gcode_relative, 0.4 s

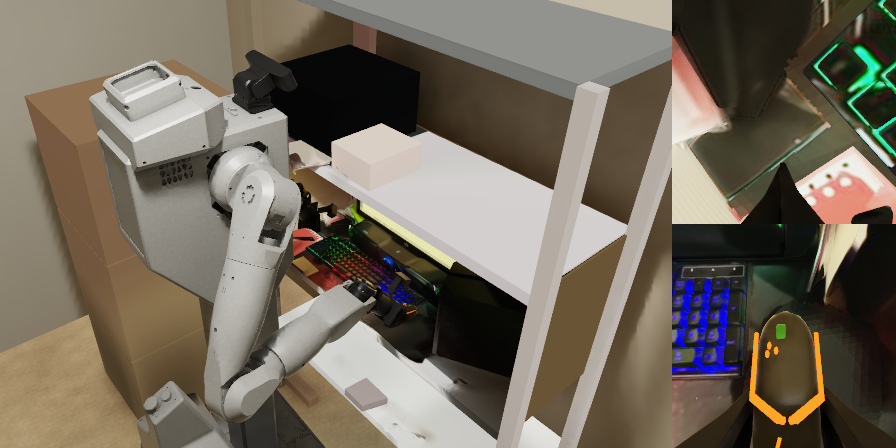R 374 -256 70, 70 1 -71, 1 -100 0, 40. L 465 287 18, 44 2 -90, -60 -74 -30, 0. Camera -569 -1244 1307, 49 67 -56, 81 -59 0

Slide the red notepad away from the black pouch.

T1 G91 G1 X0.0 Y0.0 Z0.0 A0.0 B0.0 C0.0 S33.4
T2 G91 G1 X-28.2 Y-3.7 Z1.2
